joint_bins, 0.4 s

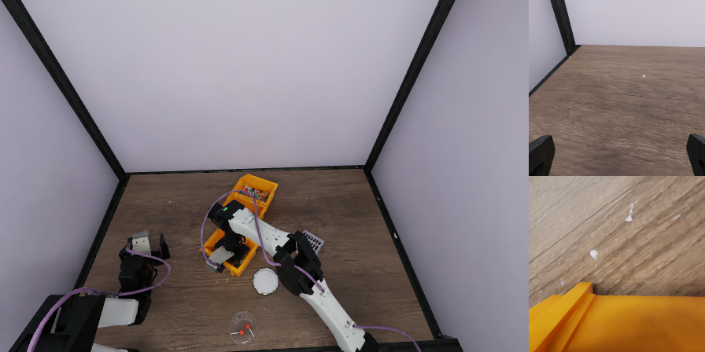R joints 45 145 130 -81 -16 -100, 297 56 23, -28 13 -95, 59 81 -6, 12. L joints -4 89 13 62 -16 -2, 361 331 97, 95 21 -23, 20 -98 -5, 87. Camera -55 -30 873, 66 -5 -75, -5 -100 1

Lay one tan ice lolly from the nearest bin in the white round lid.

122 107 141 115 126 120 26 128 128 128 128 128 128 255
